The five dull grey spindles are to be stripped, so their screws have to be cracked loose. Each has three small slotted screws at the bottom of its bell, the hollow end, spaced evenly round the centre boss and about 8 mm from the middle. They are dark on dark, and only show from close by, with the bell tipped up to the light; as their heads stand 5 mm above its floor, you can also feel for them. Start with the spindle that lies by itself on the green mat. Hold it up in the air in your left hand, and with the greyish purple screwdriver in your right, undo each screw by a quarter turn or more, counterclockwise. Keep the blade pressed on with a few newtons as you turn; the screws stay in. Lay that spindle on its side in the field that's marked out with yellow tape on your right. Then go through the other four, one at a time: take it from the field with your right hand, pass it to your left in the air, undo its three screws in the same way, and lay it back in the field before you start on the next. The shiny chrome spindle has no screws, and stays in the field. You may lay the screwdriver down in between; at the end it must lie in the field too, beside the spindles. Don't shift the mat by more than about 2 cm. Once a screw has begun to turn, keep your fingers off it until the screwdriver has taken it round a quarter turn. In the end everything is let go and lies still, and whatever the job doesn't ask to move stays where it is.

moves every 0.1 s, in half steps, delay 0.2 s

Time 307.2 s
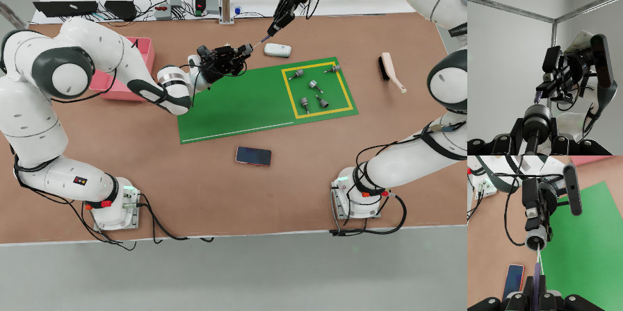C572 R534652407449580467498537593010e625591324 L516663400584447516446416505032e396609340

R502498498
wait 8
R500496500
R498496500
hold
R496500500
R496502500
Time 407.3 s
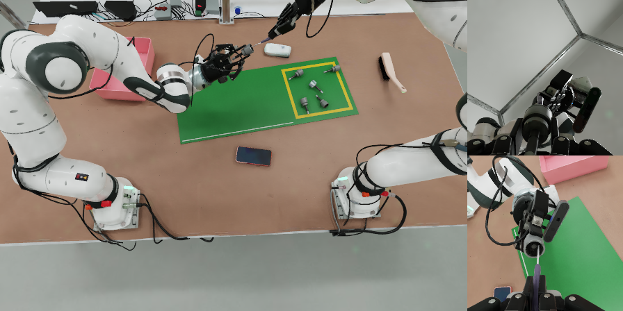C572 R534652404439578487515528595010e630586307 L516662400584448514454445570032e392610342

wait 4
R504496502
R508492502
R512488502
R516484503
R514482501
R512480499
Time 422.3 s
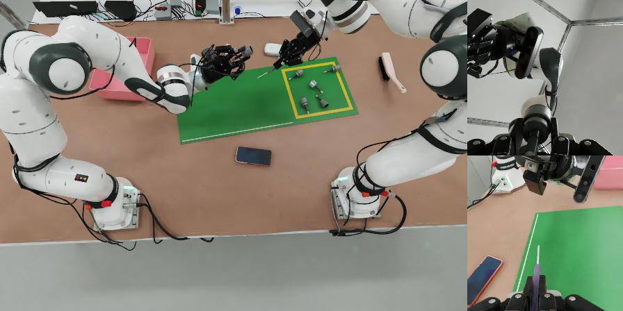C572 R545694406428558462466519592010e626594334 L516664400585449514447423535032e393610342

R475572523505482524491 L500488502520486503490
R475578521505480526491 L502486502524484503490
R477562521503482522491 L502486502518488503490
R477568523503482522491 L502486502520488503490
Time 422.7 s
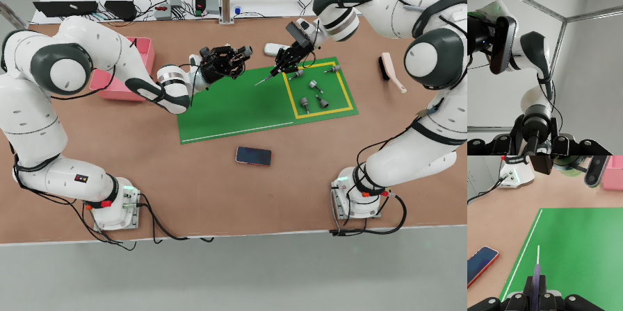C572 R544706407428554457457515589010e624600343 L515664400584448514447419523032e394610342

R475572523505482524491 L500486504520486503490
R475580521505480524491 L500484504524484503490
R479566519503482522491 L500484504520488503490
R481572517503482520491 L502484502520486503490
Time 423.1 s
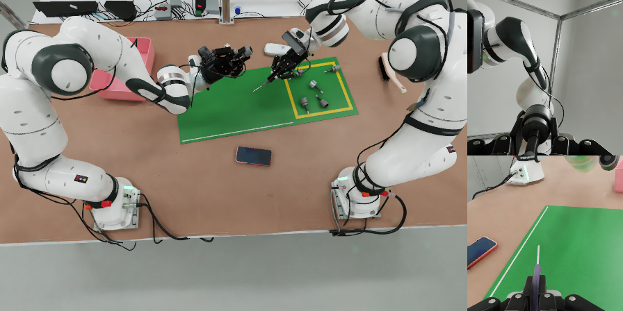C572 R543718407428549451449510585010e622608353 L515665400584448514447416510032e394610342

R483578517505482520491 L502484502524484503490
R485582515505482520491 L502482502526484505490
R489590514503486516491 L502482502516486501490
R492590512504488510491 L500482504508488496490
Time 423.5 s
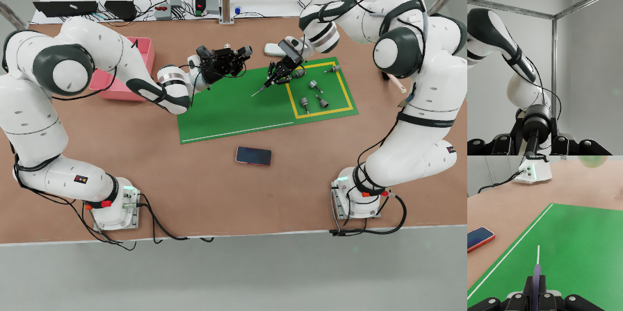C572 R541729408428544446442505582010e620618362 L515665400584448514448415497032e395610342

R496572512504492508491 L500482502502492494490
R496560510504494506491 L500486500500494496490
R496550510504494504491 L500492500
R496544510504494504491 L498494500
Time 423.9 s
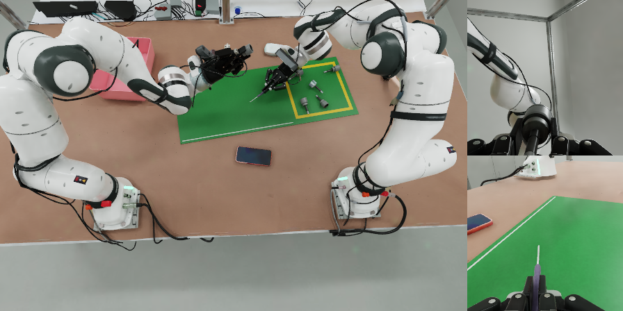C572 R540741409428541444440503580010e619627368 L516663400583446516447416490032e395610342

R498542510506496504491 L498494500
R498538510506496504491 L498494498
R498534508506496504491 L498494498
R496530508506496504491 L500496496
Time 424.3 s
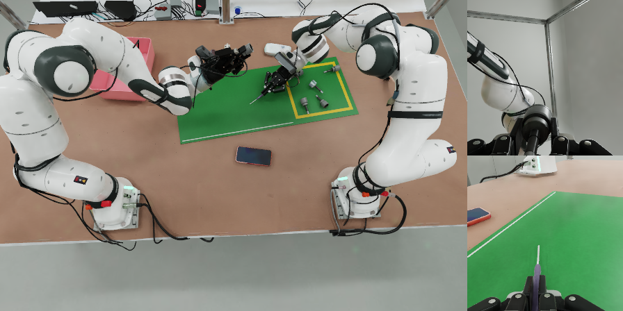C572 R540747409428540443439503579010e618632370 L516663400582446517447416489032e396610342

R496530508506496504491 L498496498
R496530508506496502491 L498496498
R496530506506496502491e513528517 L498496498
R496526506506496502491e513524515 L498496498
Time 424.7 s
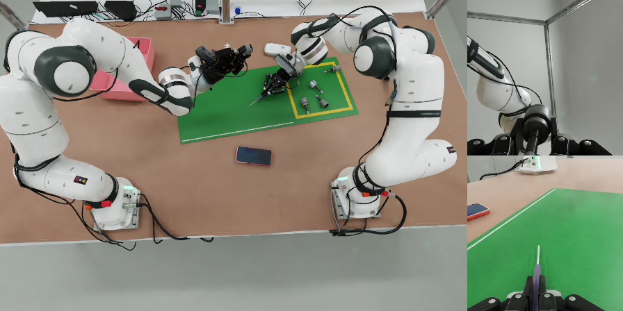C572 R540749409428540443439503579010e618634371 L516663400582445517446416489032e396610341

R496518506504496504491
R498514508
R500512508
R500510508
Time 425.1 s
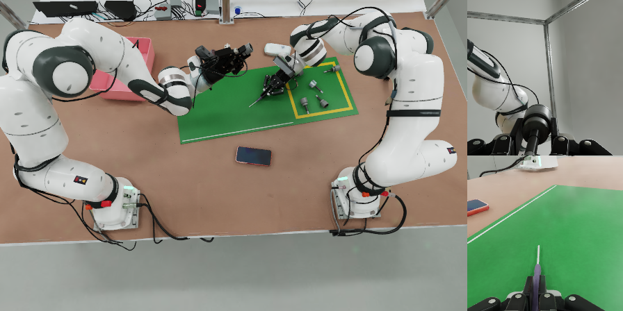C572 R540751409428540443439502579010e619636372 L516662400582445517447416489032e396610341

R498510506 L500502504
R498508504 L502502502
R498508504
R500506502
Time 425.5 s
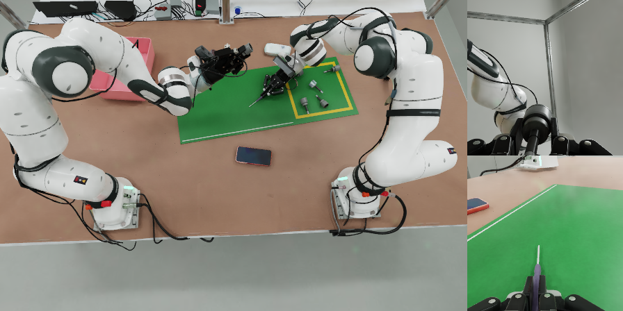C572 R540752410428540443438502579010e620637373 L515662400582446517447416489032e395609341

hold
hold
hold
hold
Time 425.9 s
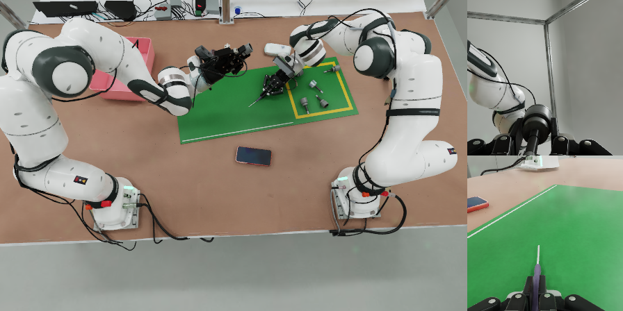C572 R539753410428540443438501578010e620638373 L515662400582446517447416489032e395609341

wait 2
R500500500502500498525
R500500500502500498525
R500500500500500498525
R500498498500500500512
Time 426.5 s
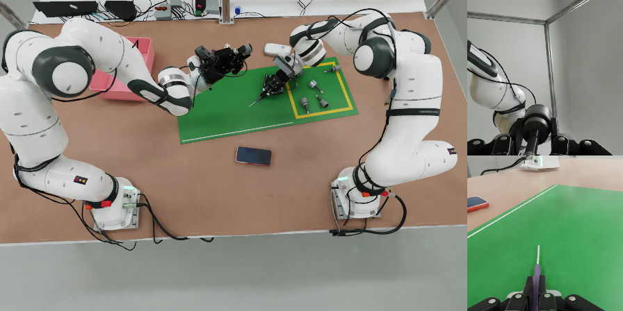C572 R539753410428540443438500578016e620638373 L515663400582446517447416489032e395609341

hold
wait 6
R512452504
R521408513
R523362513498506500526
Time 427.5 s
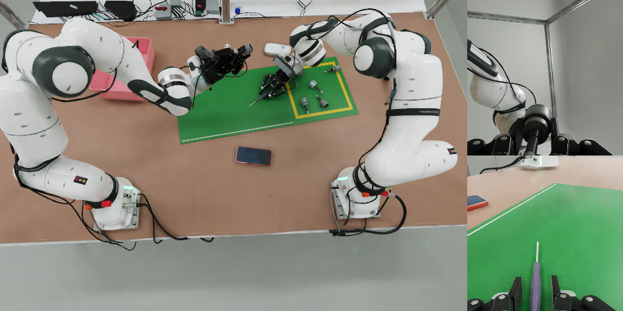C572 R540753410428540443438500578034e621637373 L515663400582446517447416489032e396609341

R524334507498514500526
R514322491496526502525
R503322474492534504511
R496326460490538504500
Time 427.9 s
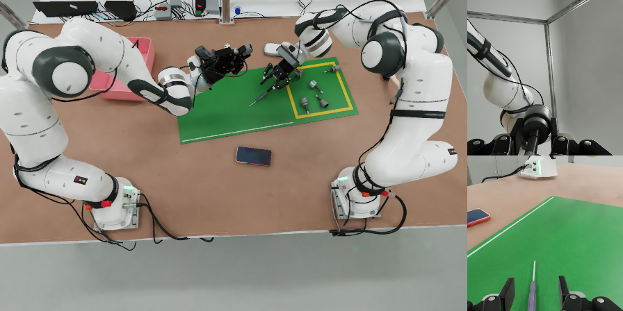C572 R541737414427540445439498579055e622628369 L516662400582446517447416489032e396609341

R494332456490538504500
R492338458492540504500
R494340460492542504500
R494342464492542502500
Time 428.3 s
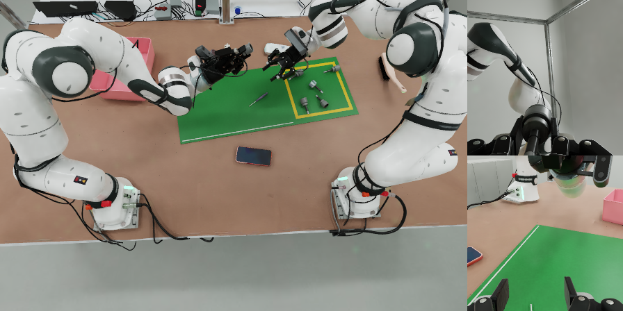C572 R539711412418536455451497587060e626610356 L516662400582446517447416489032e396609341

R496342464492542502500
R485348465492542502500
R477354465494544504500
R461398466494534502500
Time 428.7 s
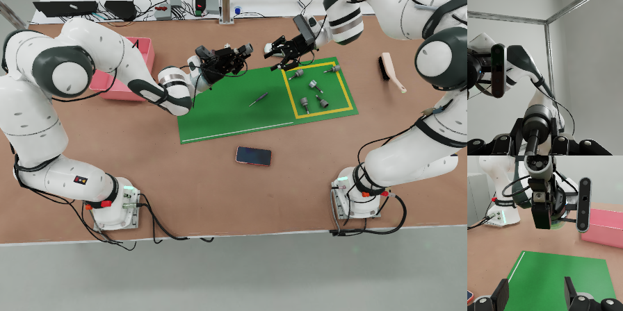C572 R536684408410532470468498595060e628595335 L516662400582446517447416489032e396609341

R455440468494522500500
R453474476494514498500
R464492491494510500500
R468500499492510502500
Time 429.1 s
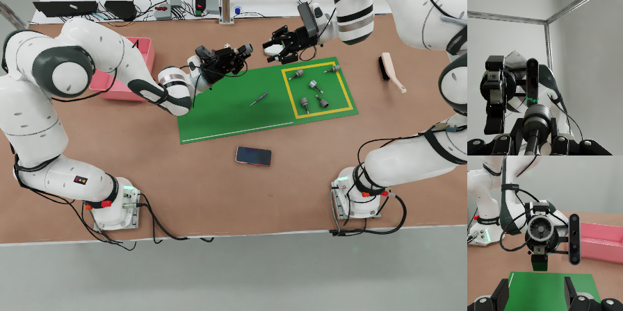C572 R530671403407531480478497597060e629589321 L516662400582446517447416489032e396609341

R472502503492510502500
R472502505492510502500
R470502505494508502500
R470502505494508502500
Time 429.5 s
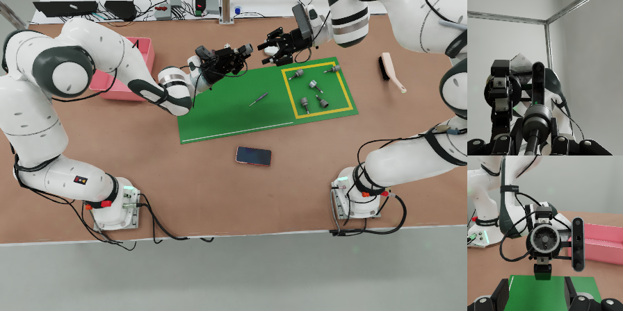C572 R526671401407532480479498598060e628589319 L516663400582446517447416489032e396610341

R472502507494508502500
R472500509494508502500
R472500511494508502500
R475498513494508502500
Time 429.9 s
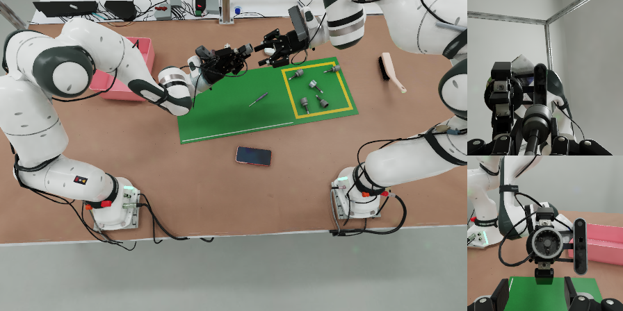C572 R523672400407532481479498598060e627589319 L516663400582446517447416489032e396610341

R481496513494508502500
R485496515494508504500
R487494517494508504500
R487494517494508504500
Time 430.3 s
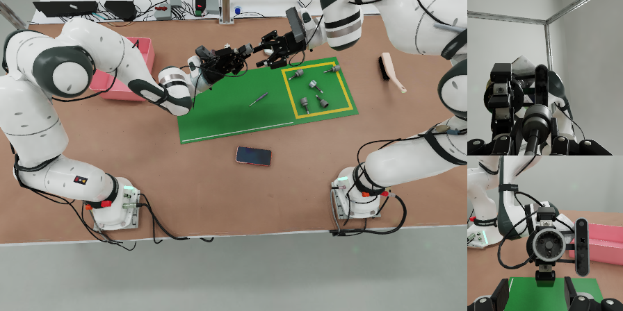C572 R521672399407532481479498598060e627589319 L516663400582446517447416489032e396610341

R487496515494506502500
R489496514494506502500
R492496510
R494498508
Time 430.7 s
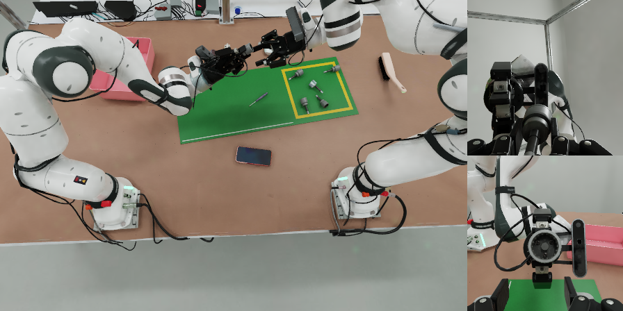C572 R521672400407531482481499598060e627589319 L516663400582446517447416489032e396610341

R496498504
hold
hold
hold
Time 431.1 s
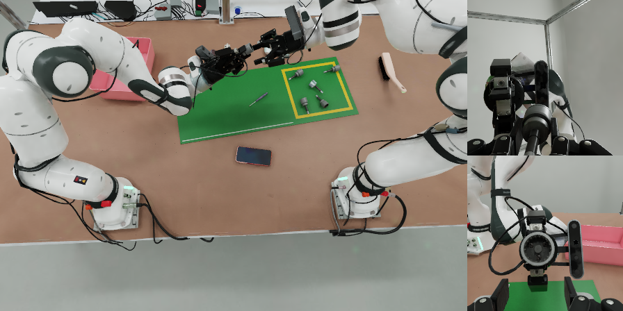C572 R520672401406530483482501598060e627589320 L516663400582446517447416489032e396610341

hold
hold
R532498503502498500474
R560496511502498500474
R589494516502496500476
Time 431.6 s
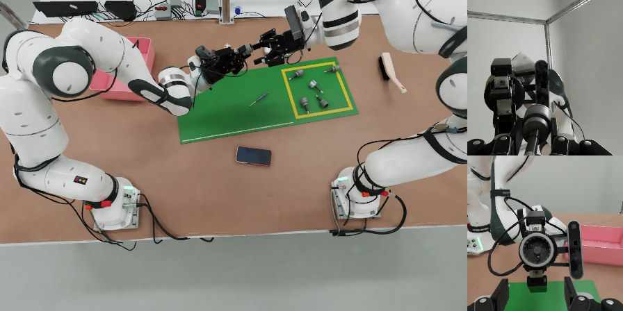C572 R520672401406530483483501598060e627589321 L516663400582446517447416489032e396610341

R580494505502494500493
R580516503502488498500
R576540499504482496500
R574558499504480494500
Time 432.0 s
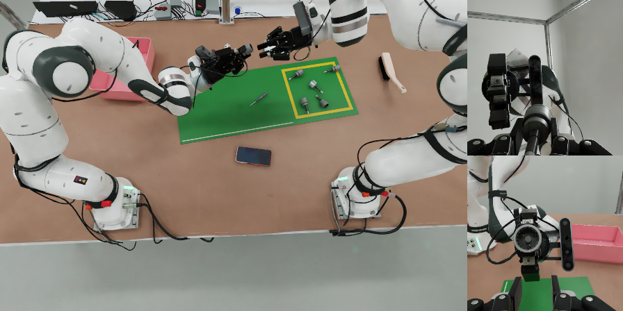C572 R527671406406529484484502599034e628589322 L516663400582446517447416489032e396610341

R562578507504478496500
R550590512504476496500
R537598516504474498500
R526572509504478500500
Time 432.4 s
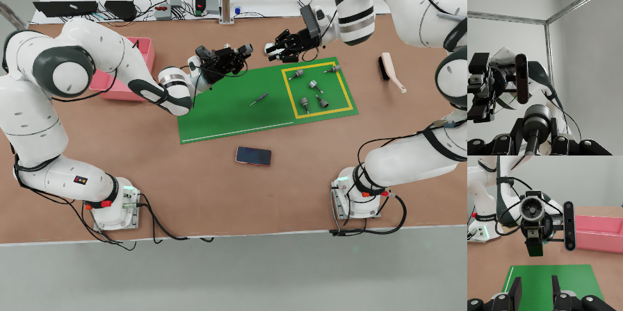C572 R536678407408532479479502598035e629591326 L516663400582446517447416489032e396610341

R526572511504478500500
R530574511506476498500
R536580511506474498500
R532560507504478500500
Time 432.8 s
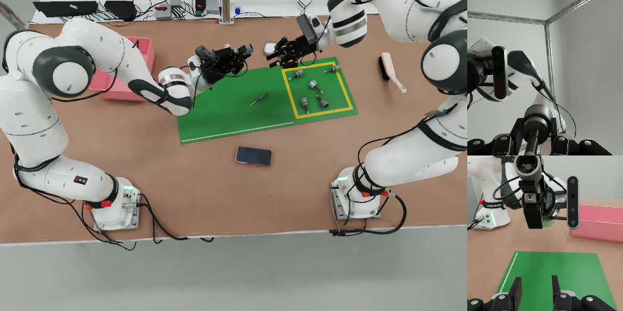C572 R538691410410534473472502596035e629596337 L516663400582446517447416489032e396610341

R532566509504478500500
R534572509504476500500
R536582511504474498500
R532562507504478500500
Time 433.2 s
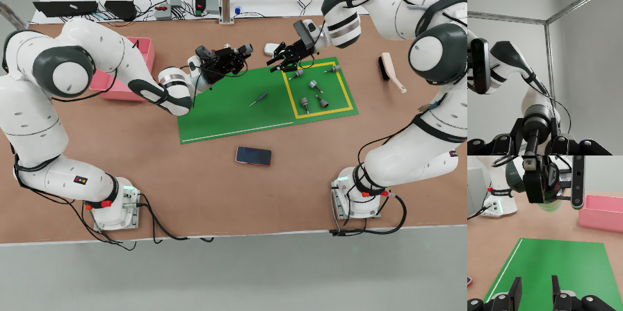C572 R541703412413537466464501593035e628602347 L516663400582446517447416489032e396610341

R532568507502478500500
R534574507504476500500
R538582510504474498500
R532562505502478500500
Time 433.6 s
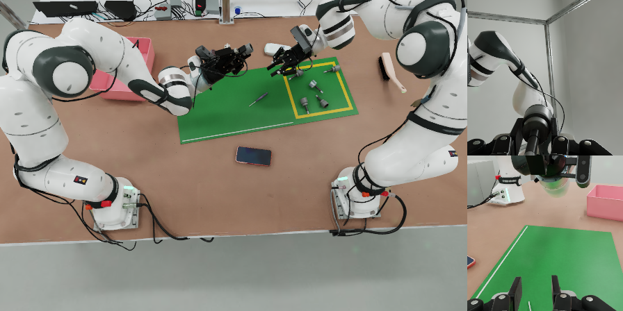C572 R543713415416538461458501591035e628608354 L516663400582446517447416489032e396610341

R532568507502478500500
R534574507502476500500
R536578507504474500500
R532564505504478500500
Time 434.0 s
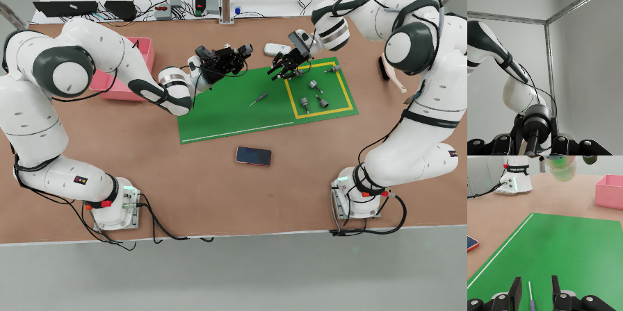C572 R546724417420540455452501588035e627617362 L516663400582446517447416489032e396610341

R528560503502480500500
R528552501502480500500
R528544499502480498500
R526538497504480498500
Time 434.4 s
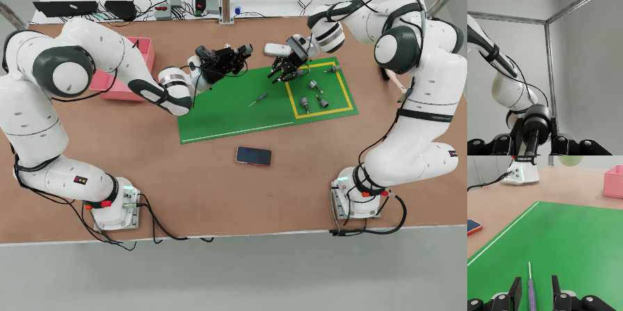C572 R548733419422540452448501585035e627624368 L516663400582446517447416489032e396610341

R526534495504482500500
R526528493502482500500
R526524491502484500500
R526522491502484500500
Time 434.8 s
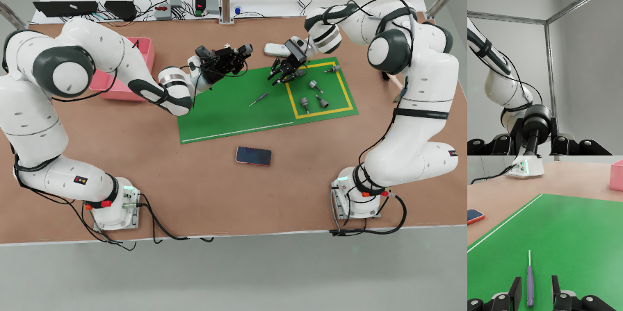C572 R549739421424541449444501583035e626630371 L516663400582446517447416489032e396610341

R526522491502484500500
R526522489502484500500
R524516489502486500500
R525512487502488500500
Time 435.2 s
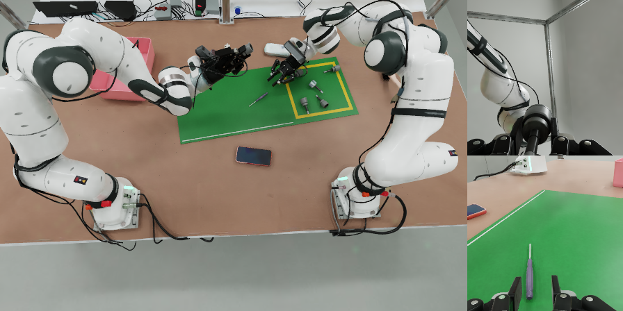C572 R549742422426542447443501582035e626633372 L516662400582446517447416489032e396610341

R525506485502488500500
R525504485502488500500
R525502485502488500500
R525502485502488500500
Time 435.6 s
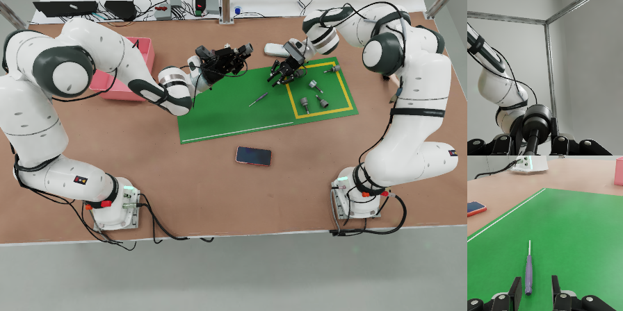C572 R549743422426542447442501582035e626634373 L516662400582446517447416489032e396610341

R520502489500490500500
R512502493500494500500
R504502496
hold
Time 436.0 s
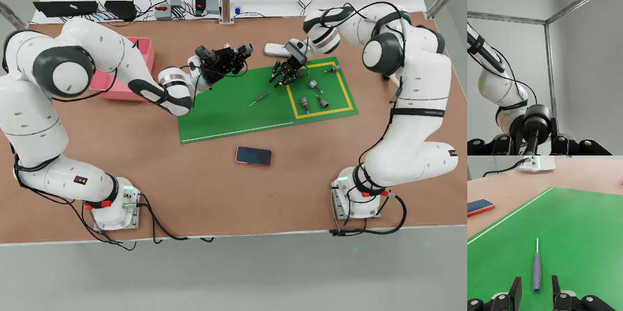C572 R552743421428542444439500579035e626635373 L516662400582446517447416489032e396610341

hold
hold
hold
hold
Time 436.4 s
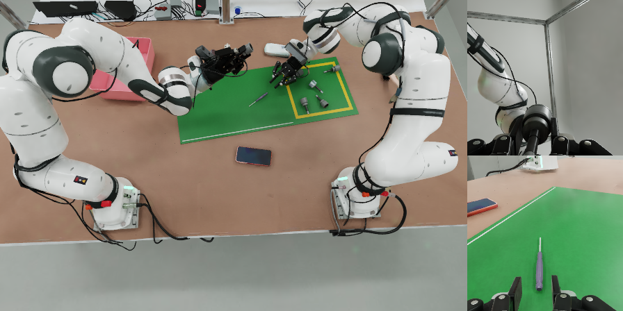C572 R552743420429542443438500578035e626635373 L516662400582446517447416489032e396610341

hold
R481508483
R459516468
R444522456
R438526451500500500500
R444522456
R455520466
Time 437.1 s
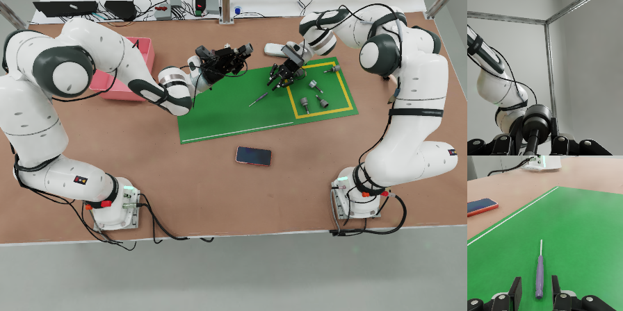C572 R547746416431542441435501576035e623636373 L516662400582446517447416489032e396610341

R467518477502508502500
R477514485500510504500
R480514489500510504500
R484514493500510504500
